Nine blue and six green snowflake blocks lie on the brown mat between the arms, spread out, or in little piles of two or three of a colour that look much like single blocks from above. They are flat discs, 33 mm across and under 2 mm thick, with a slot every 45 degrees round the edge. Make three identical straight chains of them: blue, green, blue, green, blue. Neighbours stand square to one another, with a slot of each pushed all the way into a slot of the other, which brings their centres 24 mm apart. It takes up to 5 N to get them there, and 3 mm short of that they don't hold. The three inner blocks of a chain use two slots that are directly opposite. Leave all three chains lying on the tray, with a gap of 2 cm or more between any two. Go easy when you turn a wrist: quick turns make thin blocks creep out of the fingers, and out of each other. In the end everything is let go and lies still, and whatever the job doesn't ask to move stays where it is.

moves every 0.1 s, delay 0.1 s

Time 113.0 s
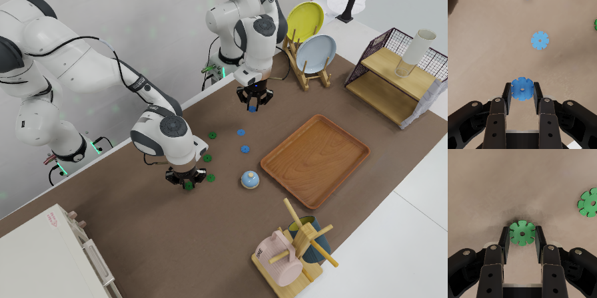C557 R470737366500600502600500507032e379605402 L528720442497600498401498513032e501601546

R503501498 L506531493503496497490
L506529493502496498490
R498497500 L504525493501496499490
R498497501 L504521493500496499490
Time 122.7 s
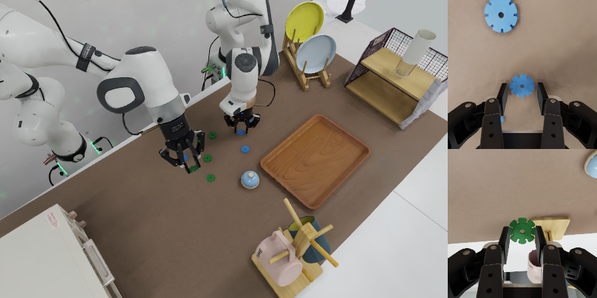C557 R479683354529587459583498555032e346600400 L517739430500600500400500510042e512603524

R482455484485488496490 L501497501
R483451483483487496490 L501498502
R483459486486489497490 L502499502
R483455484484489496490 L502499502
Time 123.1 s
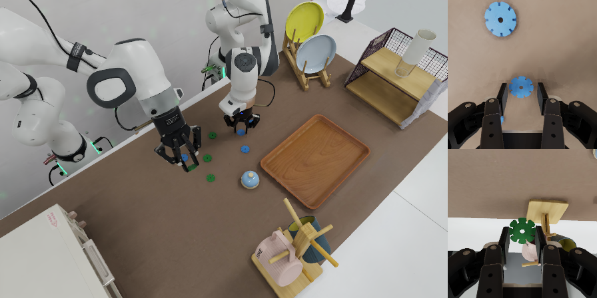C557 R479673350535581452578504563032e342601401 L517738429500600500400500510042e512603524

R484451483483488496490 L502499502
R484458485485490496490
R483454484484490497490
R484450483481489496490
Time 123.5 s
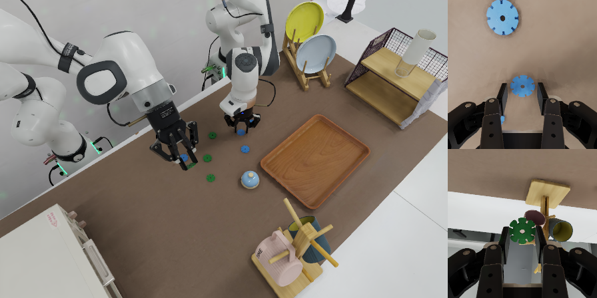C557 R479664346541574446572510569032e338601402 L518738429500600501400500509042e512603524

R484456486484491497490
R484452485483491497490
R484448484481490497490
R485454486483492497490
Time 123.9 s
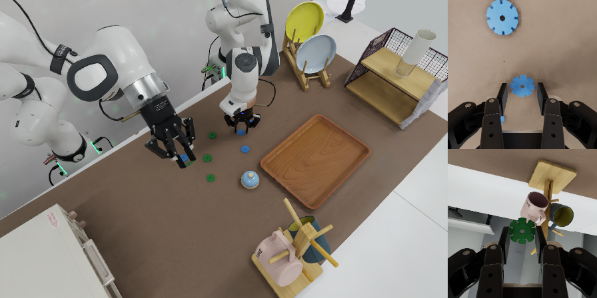C557 R480654342547565440566519572032e334602402 L517738429500600501400500509042e512603524

R484451485482492496490
R484447484480491496490
R484454487483493497490
R483451486482493497490
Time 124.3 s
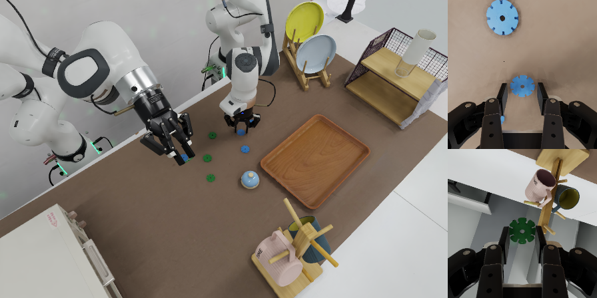C557 R480644338553555435562527574032e332602403 L517738429500600501400500509042e512603524

R484446486480493497490
R484453489482494497490
R484450489481494497490
R484446489479493497490
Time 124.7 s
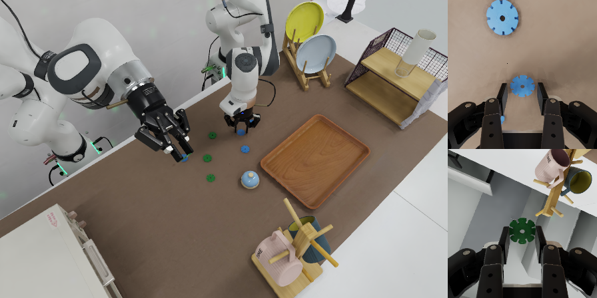C557 R481634334558545432558537573032e331602404 L517738429500600501400500509042e512603524

R484453491482495497490
R484449492481495497490
R485445493479495497490
R485452496482496497490
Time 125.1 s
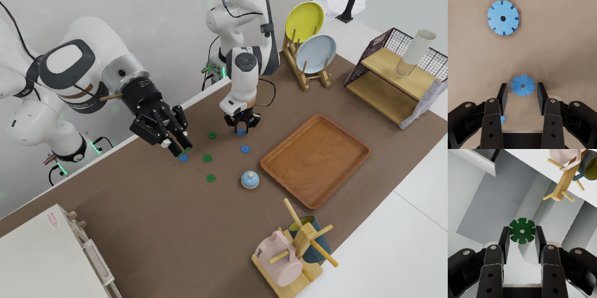C557 R481624332562533429554547569032e331602405 L518738429500600500400500509042e511603524

R485448496482496496490
R487445497480496495490
R486452498483497495490
R488449499482498495490
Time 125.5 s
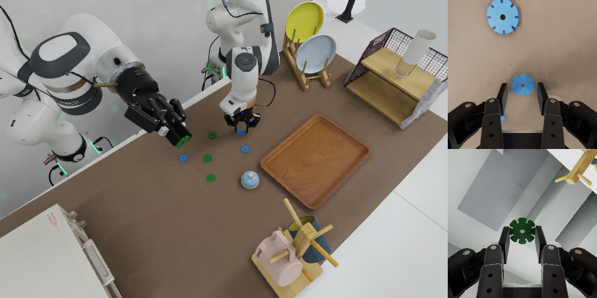C557 R482613331566521428552557563032e331602406 L518738430500600501400500509042e511603524

R491446501481498495490
R491452502483498495490
R493450503483498495490
R494451504484499496490
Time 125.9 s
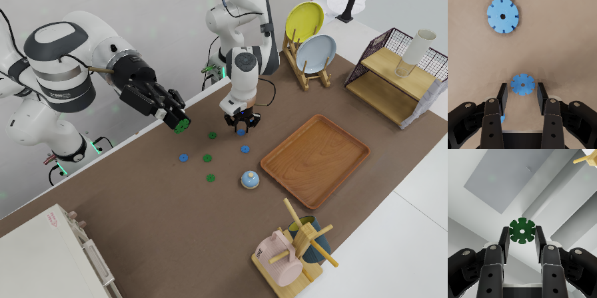C557 R483602332568508427552565555032e331602407 L518738430500600501400500510042e511603524

R495454504485499496490
R496457504489500496490
R496462502492501497490
R495465501494501497490
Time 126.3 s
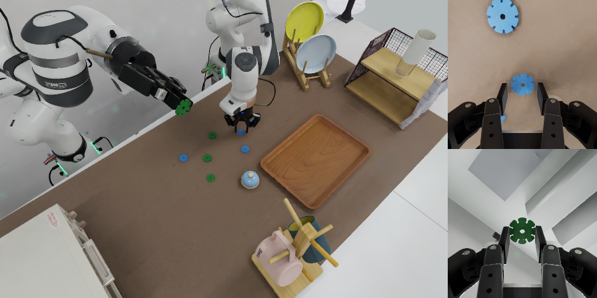C557 R485593335570499428552569550032e332602407 L518738430500600501400500510042e511603524

R493468499495502498490
R491472498496502499490
R489476497497502499490
R489478496497502499490
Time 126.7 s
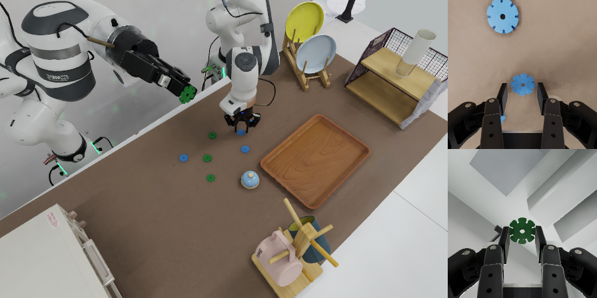C557 R487588337570497429552570549032e334602407 L518738430500600501400500510042e511603524

R489478497497502499490
R489478497497502499490
R489478498497502499490
R489480497498502499490
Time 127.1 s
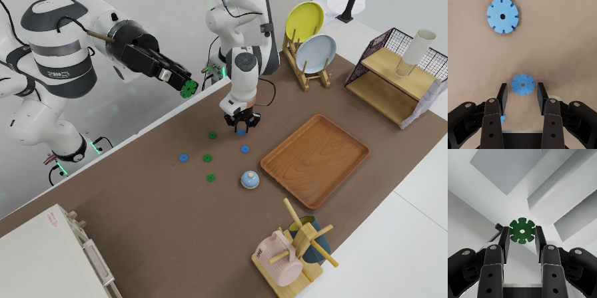C557 R488586337570496429553570549032e334602407 L518738430500600501400500510042e511603524

R488483495498503499490
R487484494498503499490
R486485494497503499490
R486486494497503500490
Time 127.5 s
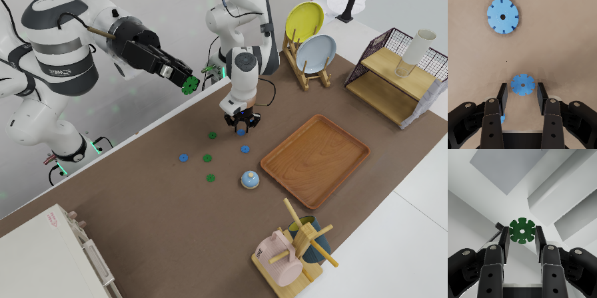C557 R488584338570497429553570549032e335602407 L518738430500600501400500510042e511603524

R485486494497502500490
R486487496
R488491498
R490495501
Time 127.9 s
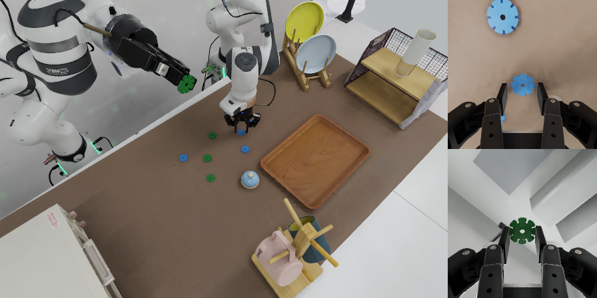C557 R487582336569495428553571546032e335602408 L518738430500600500400500510042e511603524

R492498503
R494501503
R496504502
R497506502
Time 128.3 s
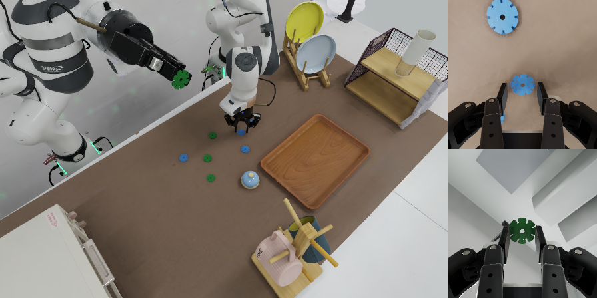C557 R485579336569494428554571545032e334602408 L518738430500600500400500510042e511603524

R498506502
R499505501
R499502501
hold
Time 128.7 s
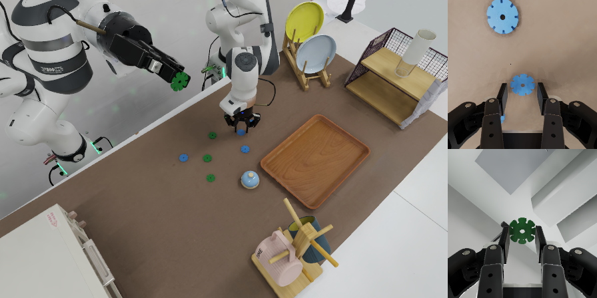C557 R485581336569495428554571546032e333602408 L518738430500600500400500510042e511603524

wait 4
L499501499
L499503499
L499504498
L499505498
L499506498
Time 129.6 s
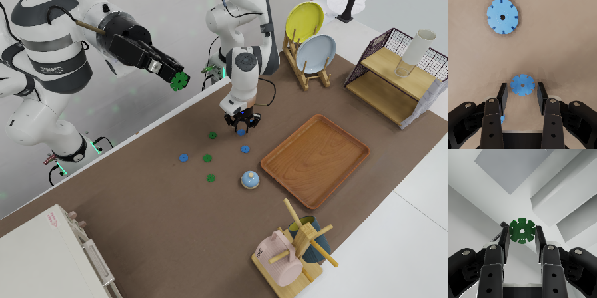C557 R485581336569495428553571546032e332602408 L518738430500600500400500510042e511603524

L499506498
L499506498
L499507498
L499507497
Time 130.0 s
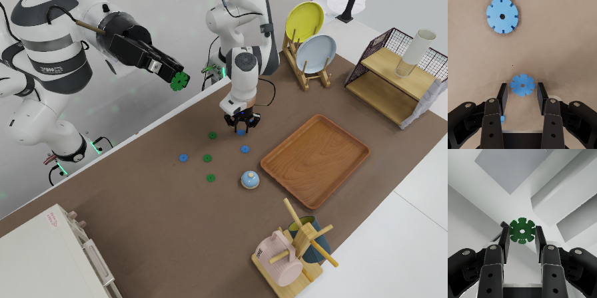C557 R485581336569495428553571546032e332602408 L518738430500600500400500510042e511603524

L499507497
L499506497
L500506497
L500505497
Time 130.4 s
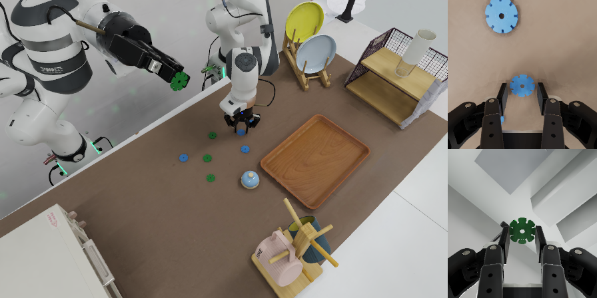C557 R485581336569495428553571546032e332602408 L517739430500600500400500510042e512603524

L500505497
L500503497
L501502497
L501502497
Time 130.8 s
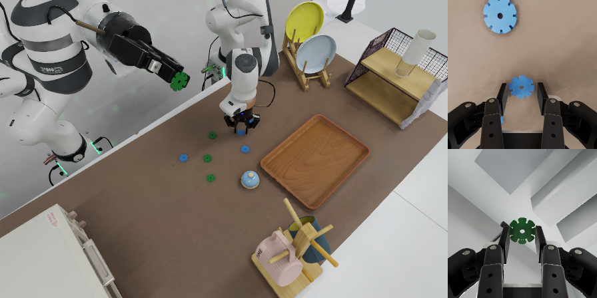C557 R485581336569495428553571546032e332602408 L517739430500600500400500510042e512603523

L500502498
L500502499
L500502500
L500502501
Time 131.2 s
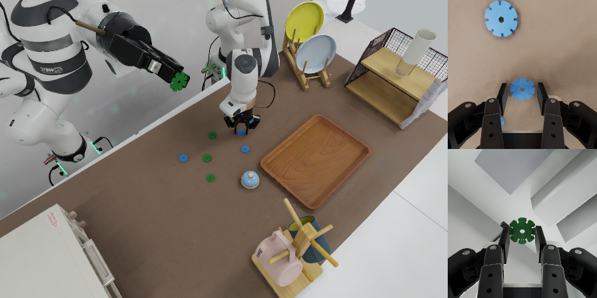C557 R484581336569495428553571546032e332602408 L517739429500600500400500510042e512604523

L500502501
L500502501
L500502501
L500502501
L500502502
L500502502501500500491
L500502502501500500491
L500502502501500500491
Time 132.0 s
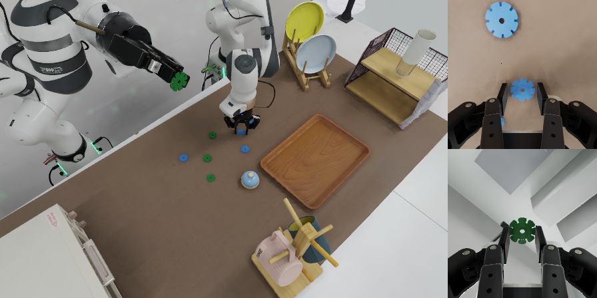C557 R484581336569495428553571546032e332602408 L517739429500600500400500510037e512604523

L500500504
L500500504
L500500504
L500500504
L500500504
L500500504
L500500504
L500500504
L500500504
L500500504
L500500504
L500500504
L500500504
L500500504
L500494504501500500467
L500488504501500500467
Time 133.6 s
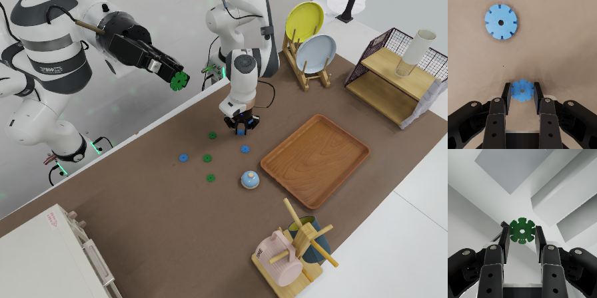C557 R484581336569495428553571546032e332602408 L517739428501600500400501510032e512604523

L500472504501500500469
L500457504501500500469
L500441502496501503469
L499431502492502505490
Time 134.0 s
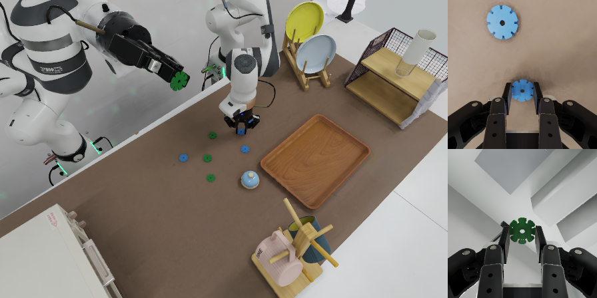C557 R484581336569495428553571546032e332602408 L517736428500600502400500509032e511603524

L498426504488503507490
L497426505486504508490
L495428504485505508490
L493432503485505509490
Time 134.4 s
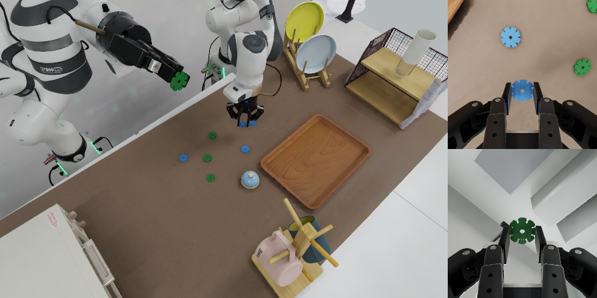C557 R484581336569495428553571546032e332602408 L518720425494600492401495511032e507601534

L491435501485505509490
L490436499485505510490
L488436495485506510490
L487435491484506510490
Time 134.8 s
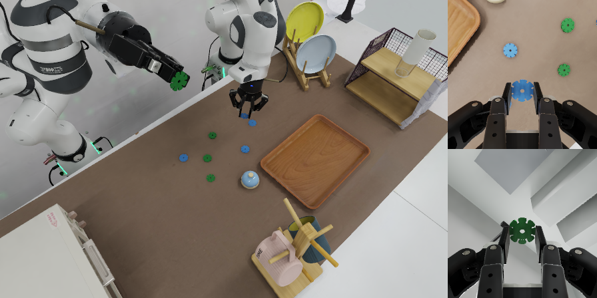C557 R485581336569495428553571546032e332602408 L519704422487597480402489515032e503601544

L486434487484506511490
L485435485484506511490
L485435484484507511490
L484435482483507512490
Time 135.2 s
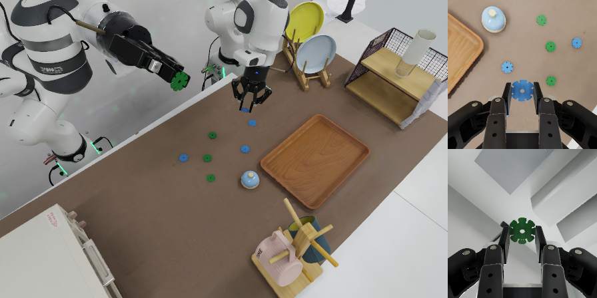C557 R485581336569495428553571546032e333602408 L519690416478593469403484519032e503601548

L483435481483507512490
L483435481483507512490
L483434481482507512490
L483434480482507512490
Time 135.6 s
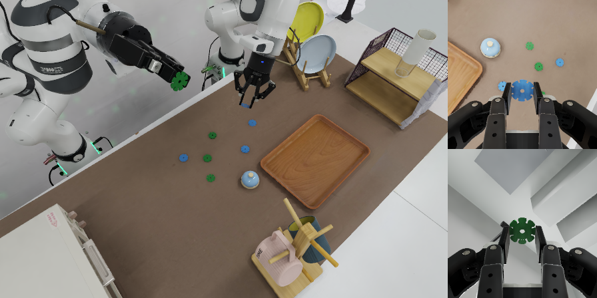C557 R485581336569495428553571546032e333602408 L518676409469586458406478524032e505601549

L483434479482508512490
L483434479482508512490
L484434477482508512490
L485435476481508512490
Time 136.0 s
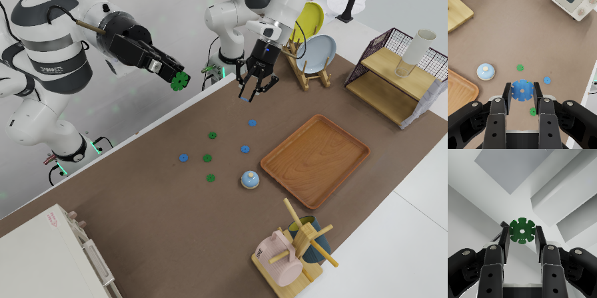C557 R485581336569495428553571546032e333602408 L516662403460576449409473531032e506601549

L485434475481507512490
L485433475481507512490
L485432476480507512490
L486430477480508512490
